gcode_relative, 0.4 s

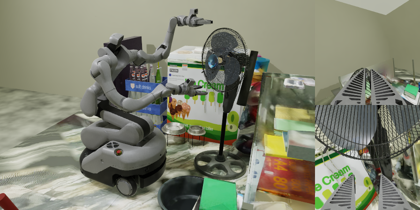R 504 391 685, 46 87 -18, 78 -49 -38, 69. L 511 435 1187, 89 -45 0, -45 -88 -13, 12. Base. Head 19 21. Camera 1189 -1575 1312, -46 82 -34, 87 48 0

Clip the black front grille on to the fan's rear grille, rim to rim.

M2
